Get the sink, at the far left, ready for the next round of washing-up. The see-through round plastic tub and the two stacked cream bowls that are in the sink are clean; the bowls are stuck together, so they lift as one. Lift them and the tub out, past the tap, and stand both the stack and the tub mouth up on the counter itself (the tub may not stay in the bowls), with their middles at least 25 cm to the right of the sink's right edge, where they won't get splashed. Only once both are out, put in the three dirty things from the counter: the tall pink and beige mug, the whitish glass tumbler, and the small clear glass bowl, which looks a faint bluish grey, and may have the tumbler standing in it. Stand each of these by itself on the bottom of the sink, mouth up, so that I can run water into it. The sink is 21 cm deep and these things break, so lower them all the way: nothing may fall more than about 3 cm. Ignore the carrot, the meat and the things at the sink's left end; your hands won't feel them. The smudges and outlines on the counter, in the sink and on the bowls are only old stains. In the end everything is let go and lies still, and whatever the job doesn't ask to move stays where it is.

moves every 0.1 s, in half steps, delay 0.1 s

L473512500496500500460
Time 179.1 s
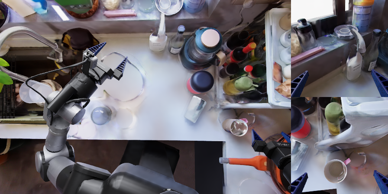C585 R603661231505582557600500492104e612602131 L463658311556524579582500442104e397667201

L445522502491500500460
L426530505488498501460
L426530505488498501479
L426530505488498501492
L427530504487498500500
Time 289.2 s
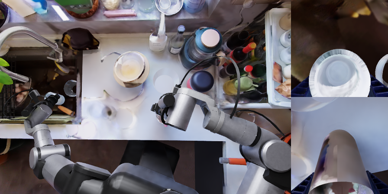C585 R509700246487599498592511461080e575623221 L334763270469585543581500559075e395664205

R434512503488546505490e458516513
R435510501488544505490e462514510
R439510501488540505490e462514508
R445510499487538504490e465512507
R449508499487536504490e469512505
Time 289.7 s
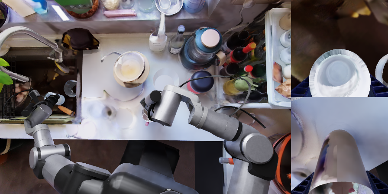C585 R493703246482598494568508427080e565627224 L334763270469585543581500559075e395664205

R453508499489532504490e471510504
R457506496492528503490e474508503
R464506496492524503490e477508502
R470506498492518503490e479508501
R476504499493516501490e482506500
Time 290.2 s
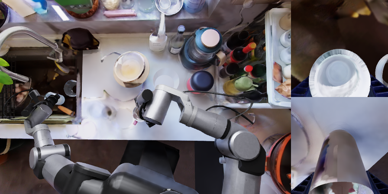C585 R483704246478597491548503412080e559629225 L334763270469585543581500559075e395664205

R479502496495512502490e487504500
R487502498497506501490e493502501
R494500499e497502501
R496500498
hold
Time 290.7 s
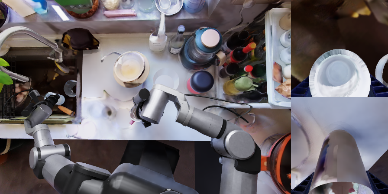C585 R480705246477597490540500408080e557630225 L334763270469585543581500559075e395664205

R496500500
hold
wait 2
R498510499
R498520499
R501528498499500502490
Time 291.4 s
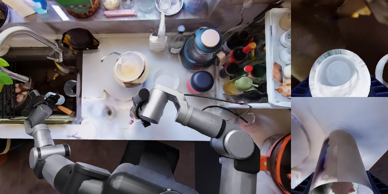C585 R479706246476597490540500408080e556631225 L334763270469585543581500559075e395664205

R501528498
R501522498500500500525
R500516500500500500525
R500508500500500500521e499492502
R503506499e501490503
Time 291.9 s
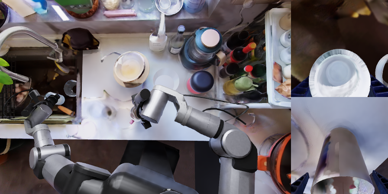C585 R478710246475596490540500408101e556633224 L334763270469585543581500559075e395664205

R508484502
R511466501
R513442502
R515428501
R523416498
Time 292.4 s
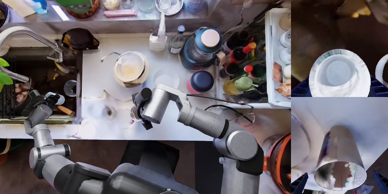C585 R480702246475596489539500408103e559627225 L334763270469585543581500559075e395664205

R530412493
R541404489
R548398484e547434490
R551396483e547434486
R551400483
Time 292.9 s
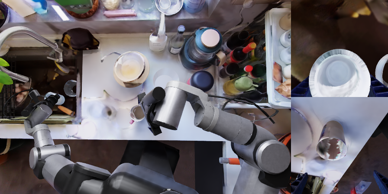C585 R489677243475596489539500408103e568614224 L334763270469585543581500559075e395664205

R543414486
R535428488
R520462492
R508490497
R504502497
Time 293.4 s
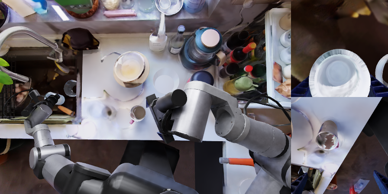C585 R497660241475596490540501408103e575605220 L334763270469585543581500559075e395664205

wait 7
Re503502499
R502496501502496505500e510510498
R505492503504490513500e523522494
R513490509506486519500e537534489
R519488512511484523500e546544485
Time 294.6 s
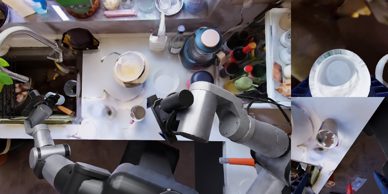C585 R498659240472595490543503410103e577606220 L334763270469585543581500559075e395664205

R529484514516484526500e554554478
R540484518520484528500e561560468
R554486522525486526500e563564458
R569490528530488524500e565568445
R582494528537490521500e566570435
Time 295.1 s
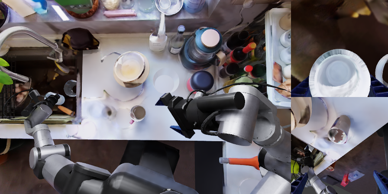C585 R509655246451587502554532422103e593621211 L334763270469585543581500559075e395664205

R600500528540494513500e563568422
R616506522542496505500e560562411
R629512515544498497500e556554401
R639518504545500487500e549546393
R646522494541502476500e542534389
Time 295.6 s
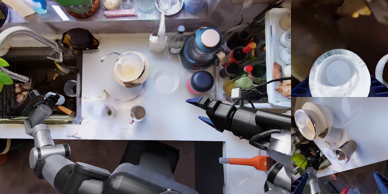C585 R538656252446578530557561445103e608636189 L334763270469585543581500559075e395664205

R648524482536500469500e533522389
R645522469533498461500e526512390
R640520460527498455500e520500394
R631516453521496450500e513490402
R619510450514492449500e509482411
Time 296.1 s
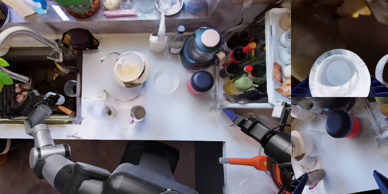C585 R572661246468579552576554464103e615640164 L334763270469585543581500559075e395664205

R605504447510490449500e503476421
R592500450504490451500e503472432
R577496453500490455500e501472445
R562494461499490462500e498474454
R546494470498490468500e497478465
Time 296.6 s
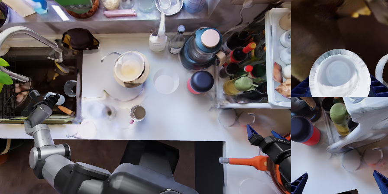C585 R599661233501582557596514477103e617634145 L334763270469585543581500559075e395664205

R531494478498492477500e498484477
R520496487497496487500e498490486
R510500494e500496496
R505500498
hold
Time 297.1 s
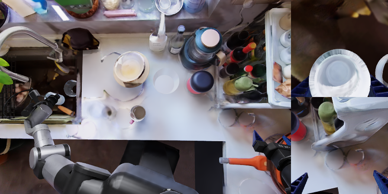C585 R604660229510582556598500482103e616630140 L334763270469585543581500559075e395664205

hold
hold
L500500500500500500530
L500500500500500500530
L500500500500500500526
L500500500500500500507
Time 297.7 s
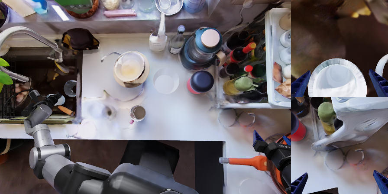C585 R605660229510582556598500482103e616630140 L334763270469585543581500559100e395664205

hold
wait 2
L500498500
L501494498
L504468491
L509444482
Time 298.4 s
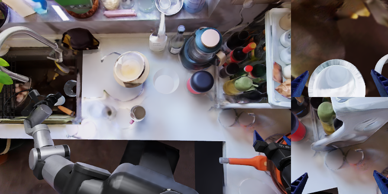C585 R605660229510582556598500482103e616630140 L334762271469585544581499559103e395664204

L520430483497508501460
L528428489499512502460
L545432491496522503460
L559436489494530504466
L563442494494534504478
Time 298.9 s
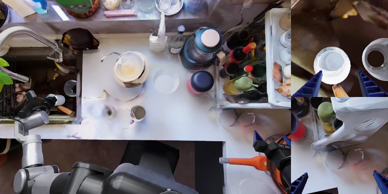C585 R605660229510582556598500482103e616630140 L342745267473586544587501550053e388654186

L565448495494534504491
L563454494495532502500
L563458495495532502500
L562464497492534503500
L566468502492534503500
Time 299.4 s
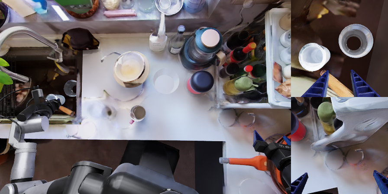C585 R605660229510582556598500482103e616630140 L359733266485587546597505522038e385644177

L567474504494536504500
L567480504494536504500
L569486505492536503500
L571490506490538502500
L570490508492538503500
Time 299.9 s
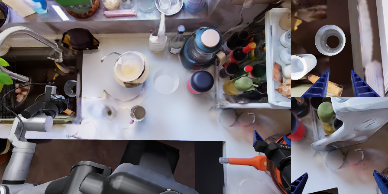C585 R605660229510582556598500482103e616630140 L376727268497590544599508489038e382637179

L570490508492538503500
L572492507490538502500
L571492511492538503500
L572490512493538501500
L573490510493538501500
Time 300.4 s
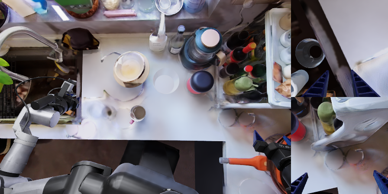C585 R605660229510582556598500482103e616630140 L394725270509593536589508455038e379632188

L571490511492538503500
L572492509492538503500
L571490511492538503500
L572490509492538503500
L571490511495540502500
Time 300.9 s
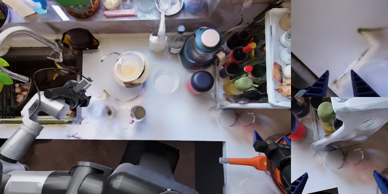C585 R605660229510582556598500482103e616630140 L412723273517595524569506427038e379629201

L571492511493540501500
L569490510492538503500
L567490513494536504500
L567486509494534504500
L566482506494532504500
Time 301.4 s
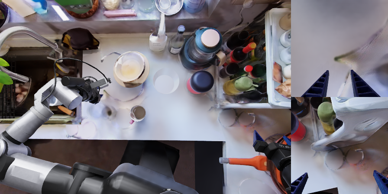C585 R605660229510582556598500482103e616630140 L430720275522597511539502408038e382628217

L565476499495528502500
L565472495496524500500
L563466487496520500500
L560462483497516501500
L557462479497512501500
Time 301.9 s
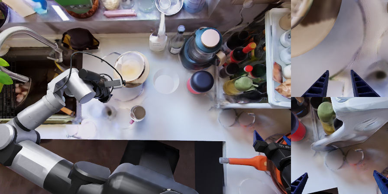C585 R605660229510582556598500482103e616630140 L446713274522598502519498402038e387631228

L556462477498510499500
L569448470500512500500
L580436461499514502500
L587430461498516499500
L586430462498514499500
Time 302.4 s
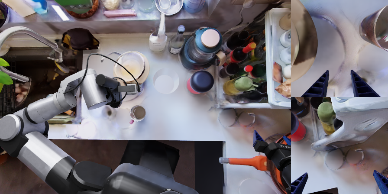C585 R605660229510582556598500482103e616630140 L463700266521598498509496401038e394632237

L584430461500514500500
L584430461500514500500
L554456478500510500500e541468543
L521482493e509456518
hold
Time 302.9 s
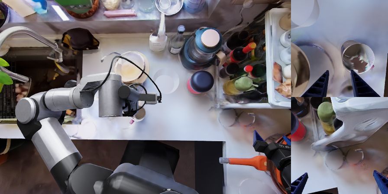C585 R605660229510582556598500482103e616630140 L480685258521598495499495400038e407632250

hold
hold
hold
L496528494
L493558487
L492572480
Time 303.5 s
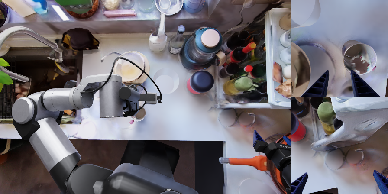C585 R605660229510582556598500482103e616630140 L480687258521598496500496400038e406630250

L494572481
L499572484e495528488
L503568486
L504542493
L503530495
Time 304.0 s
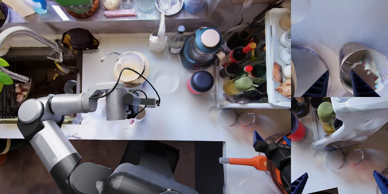C585 R605660229510582556598500482103e616630140 L480705255520598496500496400038e404637247

L504532497
L503526495
L502512496
L501504498500500500463
L501502498500500500463
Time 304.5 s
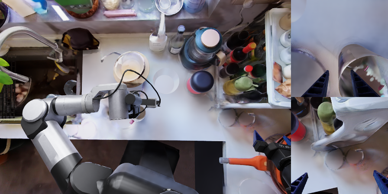C585 R605660229510582556598500482103e616630140 L480710255520598495500495400030e405640246

L501502498500500500478
hold
hold
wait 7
L501488498
L501474498
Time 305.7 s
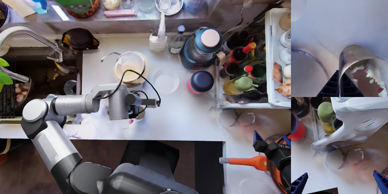C585 R605660229510582556598500482103e616630140 L480710255520598495500495400005e405640246

L502456501
L503446504
L503466504
L502488505
hold
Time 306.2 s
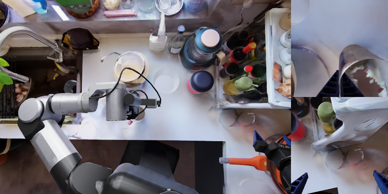C585 R605660229510582556598500482103e616630140 L480702254520598495500495400005e404635247

hold
L470468525500496496496
L442440549498490490496
L427428566501484489496
L429430563501486489496
L429430563500486491496
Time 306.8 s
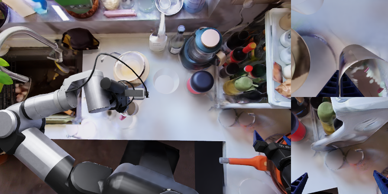C585 R605660229510582556598500482103e616630140 L469691263527596495504493400005e395622240

L429432563498484490496
L434446552500484491496
L439460541500484496496
L436476526498482499496e475542474
L434484521499480497496
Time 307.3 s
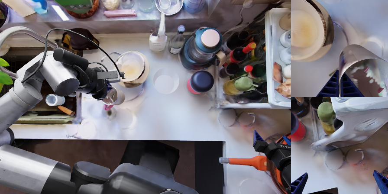C585 R605660229510582556598500482103e616630140 L452677275533594497516492402005e388604228

L435498510499476497496
L436510499500474500496
L435522488497474501496
L438524485498476504496
L437526482498474504496
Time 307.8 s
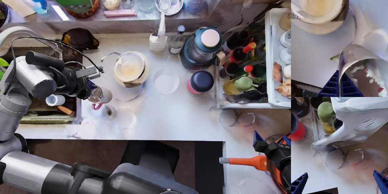C585 R605660229510582556598500482103e616630140 L435679275533594504537491407005e382621219

L437526482498474504496
L437526482498476504496
L438526485498476504496
L436526484498474504496e493502452
L435526483498474504496e493498452
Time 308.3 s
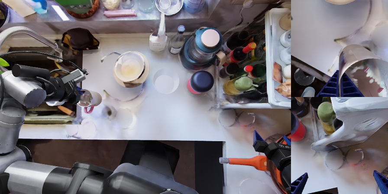C585 R605660229510582556598500482103e616630140 L419686271528596509557491418005e379629207

L433528482498474504496
L436528484498474504496
L436528486498474504496
L436526486498474504496
L435528483498472504496
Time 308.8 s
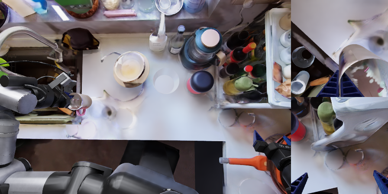C585 R605660229510582556598500482103e616630140 L402693267521597513574493433005e379630197

L435528483498474504496
L435528483498474504496e501498471
L434526485499474502496e502498474
L433528482501472503496
L436528481503472504496
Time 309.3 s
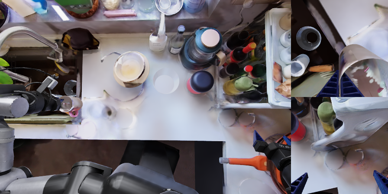C585 R605660229510582556598500482103e616630140 L385700263515598516587494452005e379632189

L438530480506474501496
L436530480507472499496
L436532477510470498496
L439532479513472500496
L444536479512472499496
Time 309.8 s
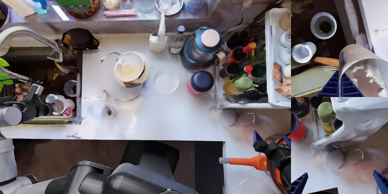C585 R605660229510582556598500482103e616630140 L371707259510596525596497472005e381636181

L447538480510474498496
L456548485507478499496
L467556490504480497496
L480562499499484497496
L485566504496488500496
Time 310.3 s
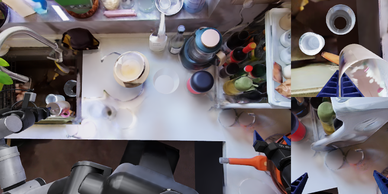C585 R605660229510582556598500482103e616630140 L358720254504594533600498494005e385644177

L492570507492490498496
L494572508492490498496
L495570511492492498496
L496570509492492498496
L493568510492492498496
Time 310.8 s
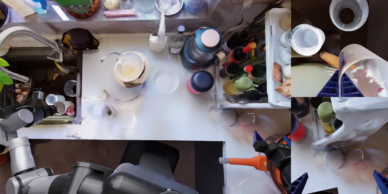C585 R605660229510582556598500482103e616630140 L356739255502596526600497503005e386651185

L494566508492492498496
L496540507496494500496
L497534505496496498496
L497538505
L498538504497496501496
